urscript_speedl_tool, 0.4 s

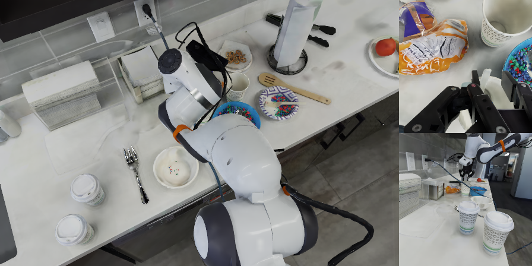R 32 905 625, 31 88 36, 77 -1 -64, 35. Camera 1052, 0 89 45, 100 0 0

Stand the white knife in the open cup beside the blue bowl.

speedl(in_tool([0.002, 0.000, -0.001, 0.00, 0.00, 0.00]), a=5)
rq_move(153)
